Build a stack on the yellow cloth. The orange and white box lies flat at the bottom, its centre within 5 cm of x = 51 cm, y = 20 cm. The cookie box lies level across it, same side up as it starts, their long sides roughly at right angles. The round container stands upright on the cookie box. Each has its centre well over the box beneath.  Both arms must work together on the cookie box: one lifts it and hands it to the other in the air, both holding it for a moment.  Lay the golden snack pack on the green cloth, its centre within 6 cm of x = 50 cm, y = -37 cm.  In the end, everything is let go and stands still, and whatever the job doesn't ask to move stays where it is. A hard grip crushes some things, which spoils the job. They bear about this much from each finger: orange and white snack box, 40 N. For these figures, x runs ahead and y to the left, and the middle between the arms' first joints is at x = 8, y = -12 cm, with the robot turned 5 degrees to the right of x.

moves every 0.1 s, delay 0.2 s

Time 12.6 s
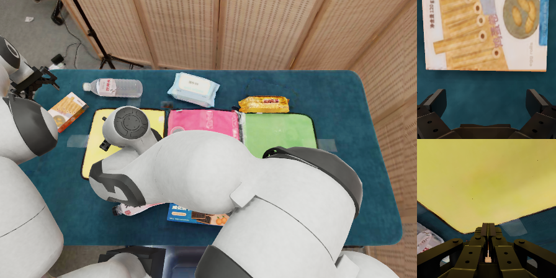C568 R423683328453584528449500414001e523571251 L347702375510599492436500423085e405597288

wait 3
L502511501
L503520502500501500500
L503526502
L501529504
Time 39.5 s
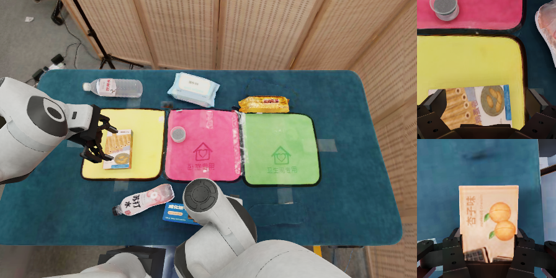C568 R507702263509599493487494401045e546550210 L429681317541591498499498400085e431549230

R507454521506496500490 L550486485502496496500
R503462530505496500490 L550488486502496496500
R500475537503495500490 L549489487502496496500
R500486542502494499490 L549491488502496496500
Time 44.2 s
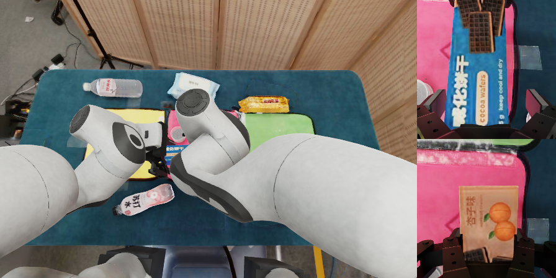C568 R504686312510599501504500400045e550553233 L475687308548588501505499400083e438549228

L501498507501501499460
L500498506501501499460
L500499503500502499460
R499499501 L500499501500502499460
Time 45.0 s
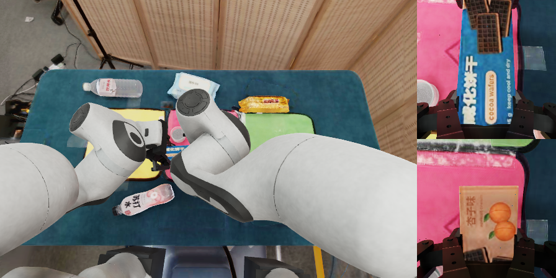C568 R505687311511599500504500400045e550553233 L475687310548588502505500400045e438549228

R499499501
R499499501500499501540
R499499501500499500540
R499499500500499500540
R500499499500499500532
R500498499500499500523 L502501502
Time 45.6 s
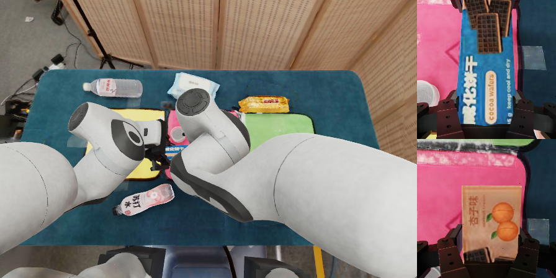C568 R504686312510599501504500400057e550553233 L475686310549587502503500400045e438549228

R501497498499499500514 L502500503
R507485500499499500505 L496499503
R513474502 L490499502
R523469508 L480499501
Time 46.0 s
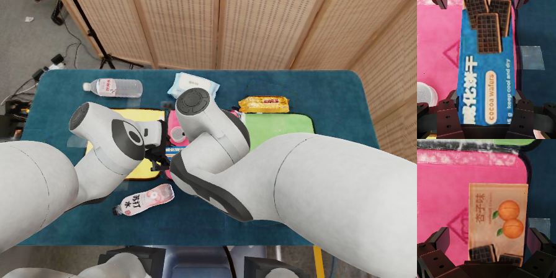C568 R504686312510599501504501400085e550553233 L476687310549587501502500400045e438549229

R531469512 L473499499
R536478517 L464500499
R538488520498500500500 L458500498
R537499522498501502500 L454500499
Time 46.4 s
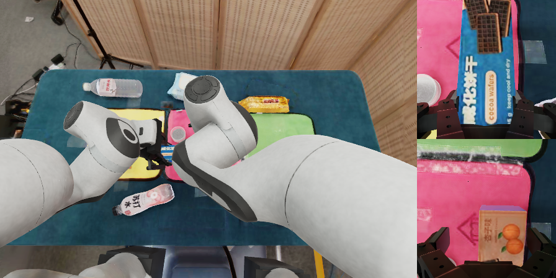C568 R509679316509600502505502400085e551551229 L471687311549587501503500400045e438549229

R535506523497501503500 L453500499
R532510525497500505500 L454501501
R528514527497500506500 L456502503
R526516530497500507500 L457503506
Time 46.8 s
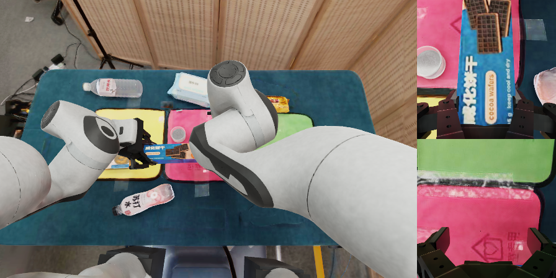C568 R521677324509600503504502400085e553551229 L458687312549587502503500400045e435549229

R526517531497500507500 L458505509
R525517532497500507500 L458506511
R525517532498499507500 L458507513
R525517533498499507500 L457508514499500500490
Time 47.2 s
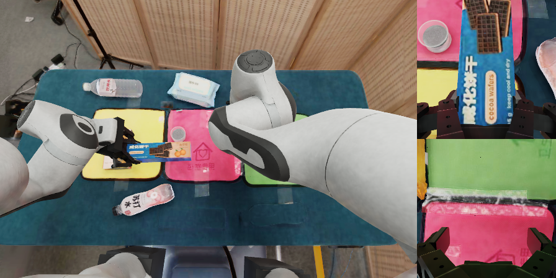C568 R531679332505600502503502400085e557553235 L445688313549587503504501400045e433549232

R525517533498500507500 L457508515
R525517533498500507500 L457508515
R525517534498500507500 L457508514
R524518535498499507500 L457509514
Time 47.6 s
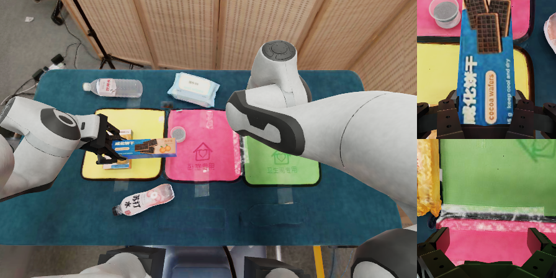C568 R541682341500600501503501400085e561556242 L432690317549587503504501400045e430550238

R523519536498499507500 L457509513
R520521537498500507500 L457510512
R518522538498500507500 L457511511
R514523537498500507500 L459512509499500500490
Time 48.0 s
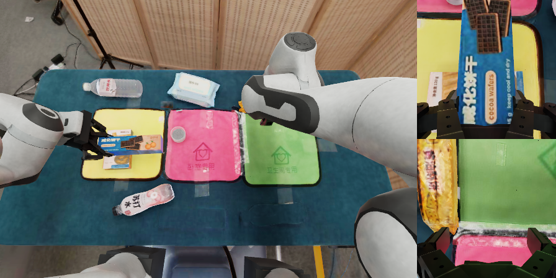C568 R550685350495600502503502400085e566560250 L419692321549587503505501400045e427553245

R510522534497499506500 L464512506
R507520529497499506500 L470510504
R502515520497499505500 L480507503
R500513516497499504500 L489503502
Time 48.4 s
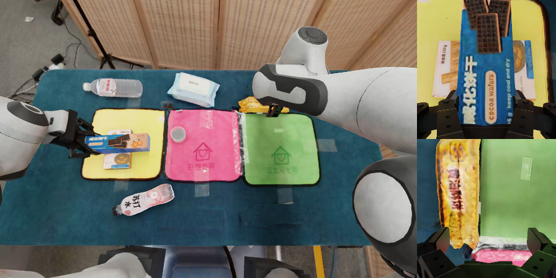C568 R556690360490600502503503400085e570566258 L408695323549587503505501400045e424556251

R499511513497499503500 L496500502
R499510512497499502500 L499498501
R499509511497499502500 L499497500
R500509510497499502500 L500497500
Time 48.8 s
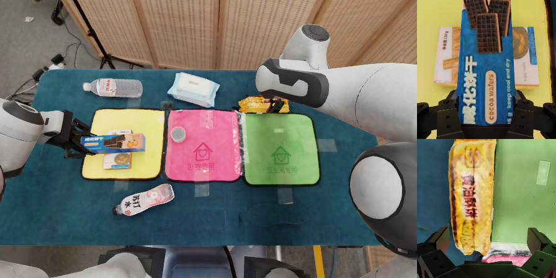C568 R558693365488599502503503400085e573570262 L404697324549587503505500400045e422557254

R500510509497499502500 L499498499
R500510508497499501500 L500498499
R499510507497499501500
R498508505497499501500
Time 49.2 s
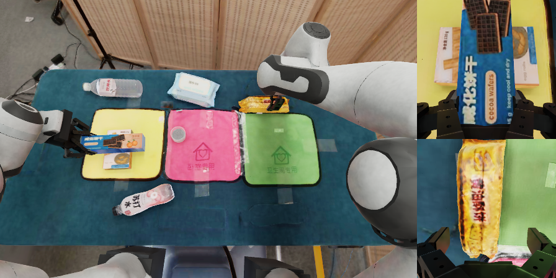C568 R558694368487599502502502400085e573573264 L404697324549587502505500400045e422557254

R497506503497499501500 L502499500
R497505501497499501500
R497505500497499501500
R497504500497499500500
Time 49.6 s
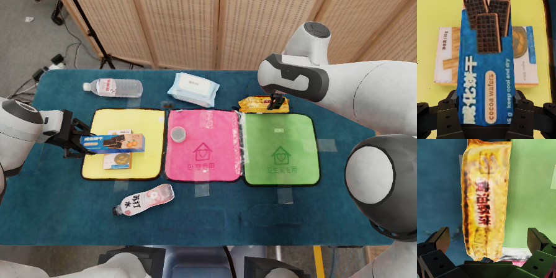C568 R559695370486599502502502400085e574574266 L404697324549587502504500400045e423557254

R497505499497499500500
R497504500
R497503501
R498502501
